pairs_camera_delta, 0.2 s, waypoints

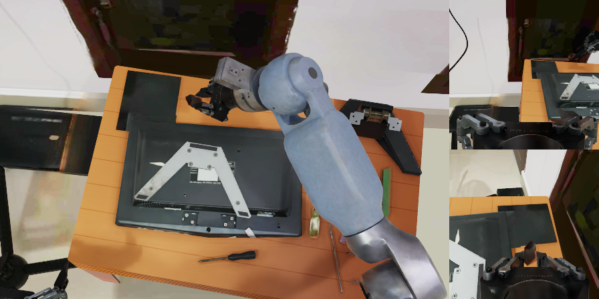R -58 -97 1124, -54 2 84, 26 -95 19, 20. L -312 179 935, 13 -59 80, 99 12 -7, 103. Camera 1135, 0 -29 -96

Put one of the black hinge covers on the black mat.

R: position x=-31 y=-9 z=+8 rotation rx=-0.5 ry=+0.1 rz=-1.6 grip=-6
